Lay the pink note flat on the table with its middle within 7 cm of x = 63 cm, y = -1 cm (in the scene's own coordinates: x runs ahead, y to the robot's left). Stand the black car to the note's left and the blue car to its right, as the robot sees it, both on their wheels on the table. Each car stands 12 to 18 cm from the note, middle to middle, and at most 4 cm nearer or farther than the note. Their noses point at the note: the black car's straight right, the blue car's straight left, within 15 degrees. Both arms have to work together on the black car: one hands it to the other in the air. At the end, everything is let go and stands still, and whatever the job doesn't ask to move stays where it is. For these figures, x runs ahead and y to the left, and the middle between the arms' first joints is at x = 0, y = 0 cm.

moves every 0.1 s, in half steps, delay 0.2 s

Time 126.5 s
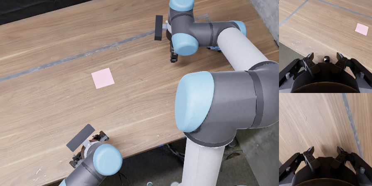C566 R542767415500600499512501599085 L454769318463587534568500574085

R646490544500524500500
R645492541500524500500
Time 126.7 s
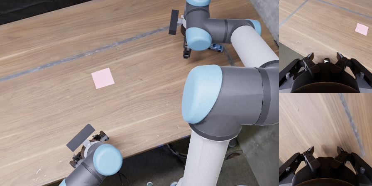C566 R555767419500600499520501598085 L454768318463587534568500574085

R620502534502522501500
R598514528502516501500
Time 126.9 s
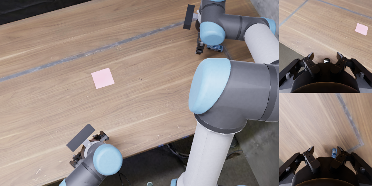C566 R569766422500600499527501596085 L454768318463587534568500574085

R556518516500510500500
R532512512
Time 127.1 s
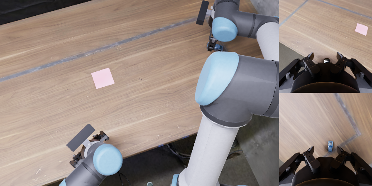C566 R578767425499600500533500594085 L454768318463587534568500574085

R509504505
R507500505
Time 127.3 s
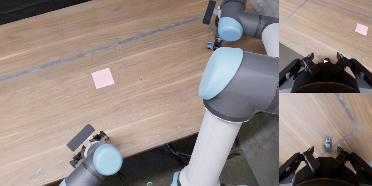C566 R581769426499600499535501594085 L454768318463587534568500574085

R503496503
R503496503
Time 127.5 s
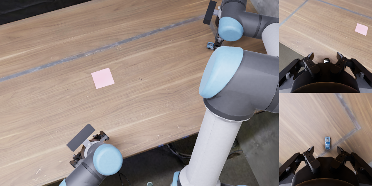C566 R582769426499600499535501594085 L454768318463587534568500574085

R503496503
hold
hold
